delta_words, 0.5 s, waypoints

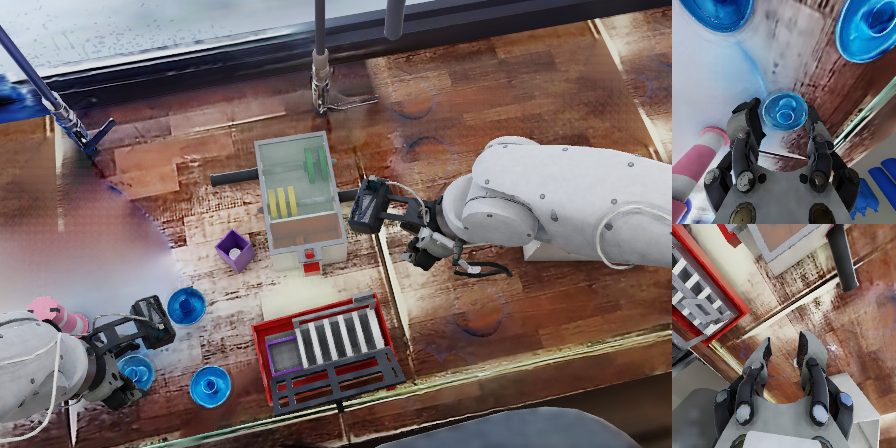R 109 794 296, -31 95 10, 32 0 95, 35. L -303 885 125, 18 98 10, 53 -1 -85, 58. Camera 898, 0 92 38, 100 0 0

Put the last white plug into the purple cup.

R right 108 down 44 near 4 tipnear 2 cw 4 tipright 4 open 1 L right 0 close 41
